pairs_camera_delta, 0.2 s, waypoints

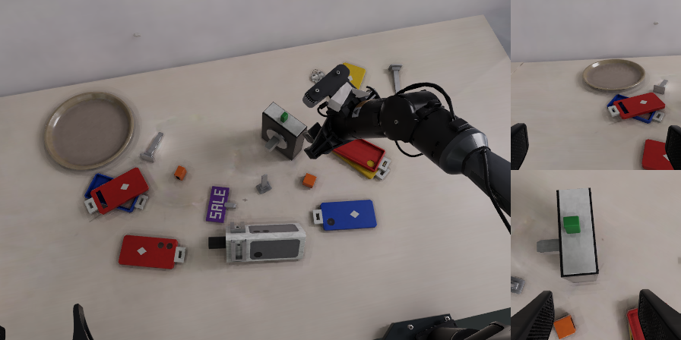R 122 -84 689, -36 -5 93, 72 -65 24, 58. L -309 222 528, -28 -77 57, 96 -21 19, 100. Camera 764, 0 -38 -92

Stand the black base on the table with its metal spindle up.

R: position x=-12 y=+2 z=+13 rotation rx=-1.4 ry=-0.7 rz=-2.3
